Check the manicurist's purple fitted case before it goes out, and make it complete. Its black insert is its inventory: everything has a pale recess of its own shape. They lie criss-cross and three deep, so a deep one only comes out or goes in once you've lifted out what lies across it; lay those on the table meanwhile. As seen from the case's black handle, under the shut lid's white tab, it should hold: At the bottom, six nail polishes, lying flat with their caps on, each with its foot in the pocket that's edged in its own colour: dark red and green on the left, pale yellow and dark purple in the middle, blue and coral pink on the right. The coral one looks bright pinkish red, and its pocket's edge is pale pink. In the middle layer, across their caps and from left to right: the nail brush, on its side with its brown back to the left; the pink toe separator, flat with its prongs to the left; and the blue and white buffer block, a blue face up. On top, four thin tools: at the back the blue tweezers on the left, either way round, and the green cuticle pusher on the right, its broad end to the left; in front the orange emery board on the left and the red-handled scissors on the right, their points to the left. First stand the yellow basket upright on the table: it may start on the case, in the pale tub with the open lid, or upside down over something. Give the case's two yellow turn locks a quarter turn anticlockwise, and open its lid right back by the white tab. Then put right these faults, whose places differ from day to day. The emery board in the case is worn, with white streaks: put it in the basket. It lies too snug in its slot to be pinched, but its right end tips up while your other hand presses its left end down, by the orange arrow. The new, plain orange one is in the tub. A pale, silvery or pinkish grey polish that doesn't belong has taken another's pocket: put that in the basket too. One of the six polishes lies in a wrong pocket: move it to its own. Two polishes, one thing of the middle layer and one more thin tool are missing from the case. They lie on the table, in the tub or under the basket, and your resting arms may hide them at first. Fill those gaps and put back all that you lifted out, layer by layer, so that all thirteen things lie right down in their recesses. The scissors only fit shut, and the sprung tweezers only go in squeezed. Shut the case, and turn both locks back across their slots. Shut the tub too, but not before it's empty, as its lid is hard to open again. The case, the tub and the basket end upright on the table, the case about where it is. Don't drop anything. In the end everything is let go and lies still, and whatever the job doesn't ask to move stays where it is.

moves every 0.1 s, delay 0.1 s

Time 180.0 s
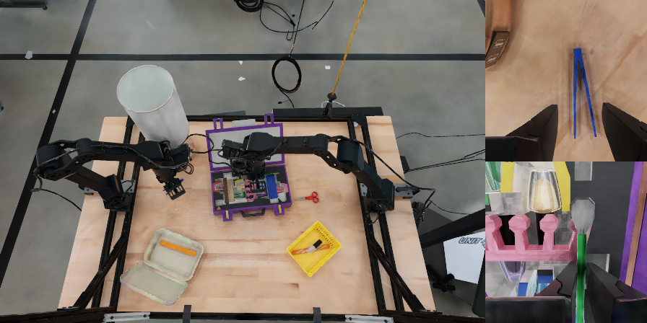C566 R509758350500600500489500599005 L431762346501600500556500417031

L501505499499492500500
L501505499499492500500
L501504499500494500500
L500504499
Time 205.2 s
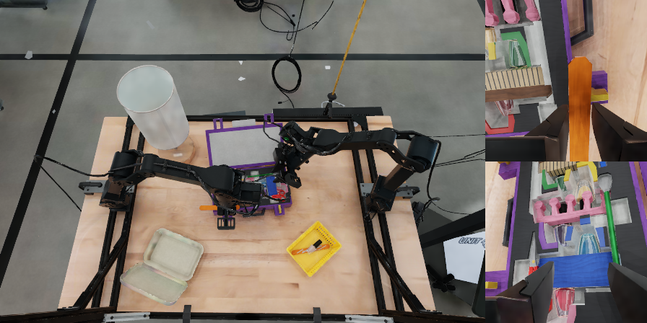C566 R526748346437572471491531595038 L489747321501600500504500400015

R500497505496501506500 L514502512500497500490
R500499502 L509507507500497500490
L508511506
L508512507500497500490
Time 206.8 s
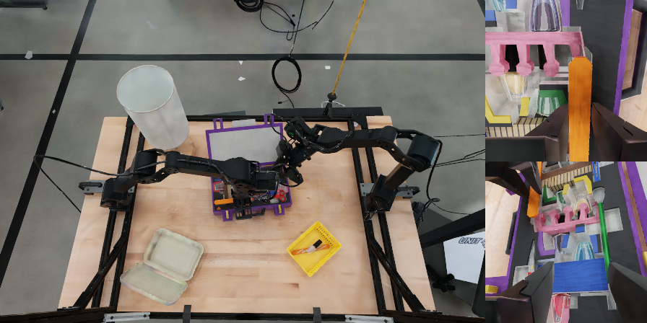C566 R526747347433567469490533594038 L497755328500600500512500401015

hold
L500499500499500507490
L500498500498500513490
L499500500499500510490
L498504500500500504490
L501506500
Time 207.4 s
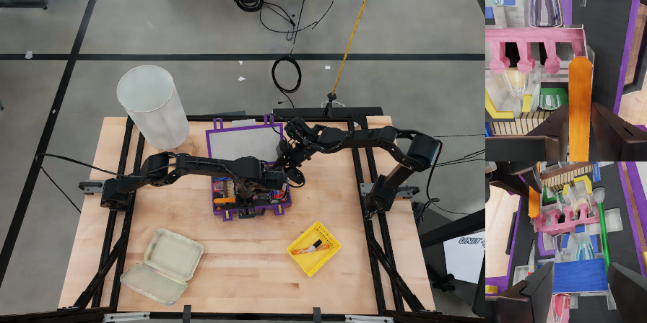C566 R526747347433567469490533594038 L497755328489599499512500401015

L499504500
L501502499
L504500499
L503500499
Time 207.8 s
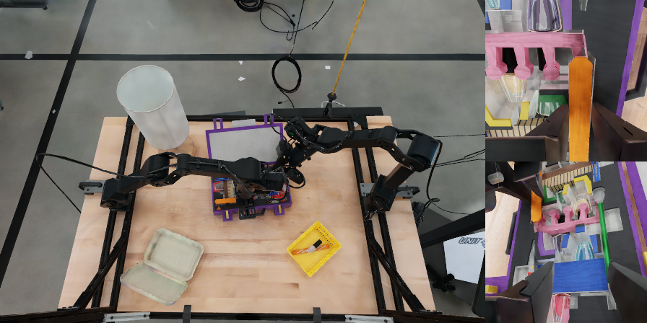C566 R526747347433567469490533594038 L498757328489599499512500401015

L501500500500500498490
L500501500500500496490
L500501500500500497490
hold
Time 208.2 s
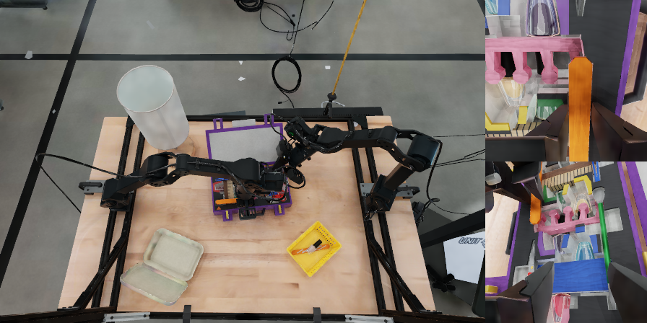C566 R526747347433567469490533594038 L498757328493600499512500401015

hold
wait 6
L500501500500500500514
L499501501500500500508
L500500500500500500506
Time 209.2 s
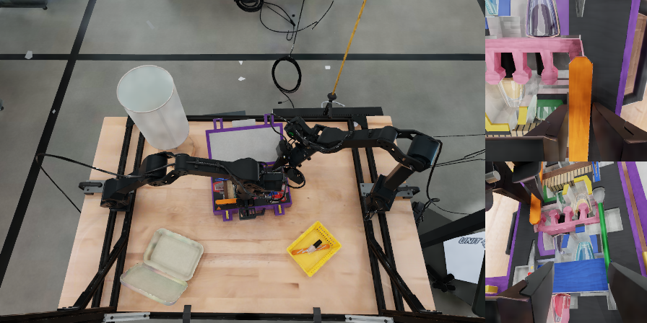C566 R526747347433567469490533594038 L498757328493600499512500401024

hold
hold
hold
L501500500500500500495
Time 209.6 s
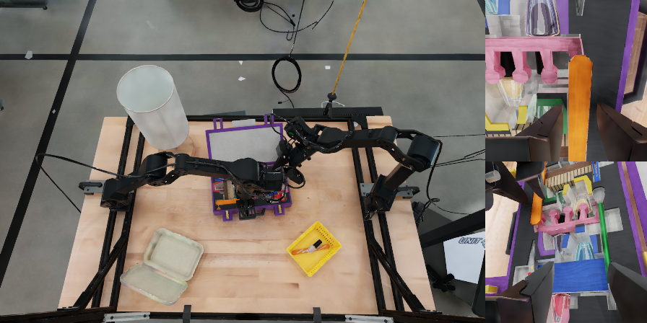C566 R526747347433567469490533594038 L498757328492600499512500401023

L500500500500500500495
L500500500500500500492
L500500500500500500492
L500500500500500500493
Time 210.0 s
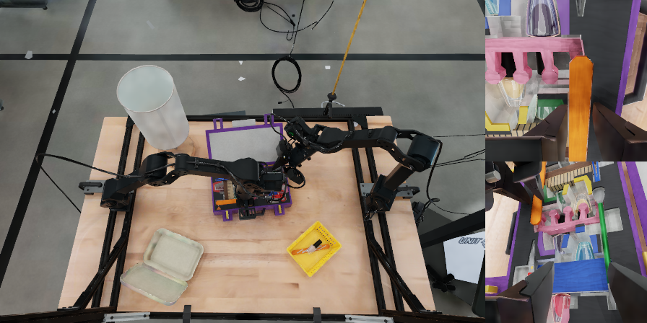C566 R526747347433567469490533594038 L498757328492600499512500401013

L500500500500500500495
L500500500500500500495
L500500500500500500495
L500500500500500500495
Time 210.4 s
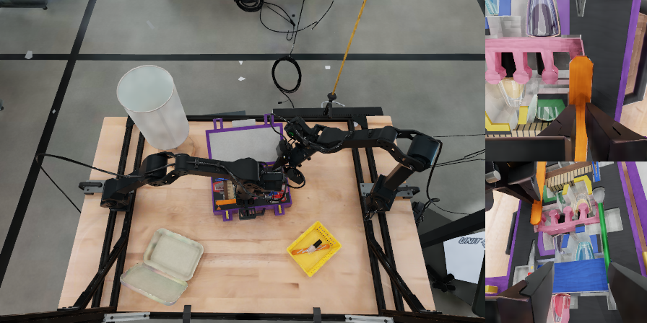C566 R526747347433567469490533594038 L498757328492600499512500401001

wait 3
L500502501500500500506
L500503501
L500503500
hold
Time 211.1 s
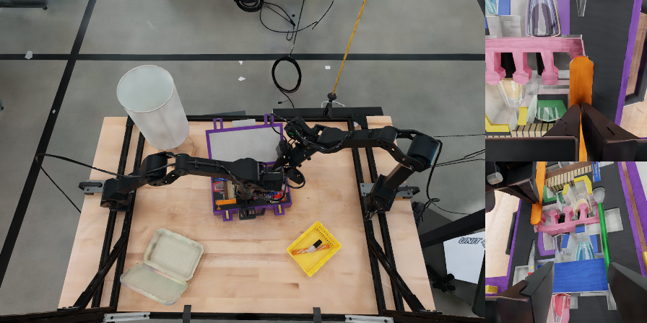C566 R526747347433567469490533594038 L498757328492600499512500401000

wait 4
R499485502 L500501500500500500490
R498470505
R497462506
R498477503
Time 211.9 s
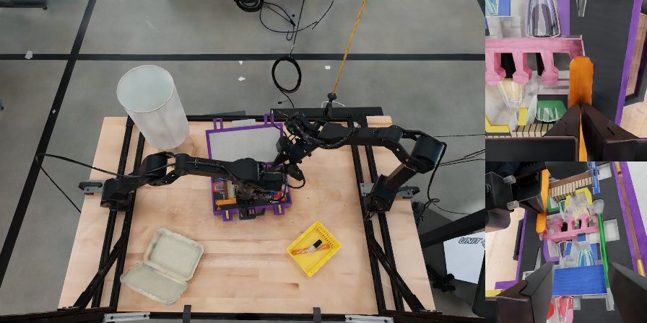C566 R525738349433567469491533594038 L498757328493600499512500401000

R498478503
R498471505
R497462506
R498477504
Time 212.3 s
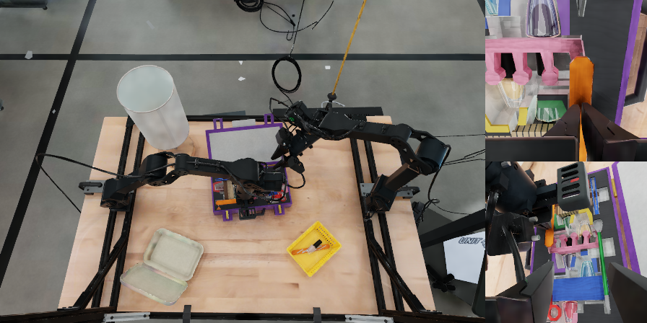C566 R524727351433567469491533594038 L498757328493600499512500401000

R497478505 L499497500
R495472508 L499493500
R494468510 L500491500
R490478517 L493485490500506499519
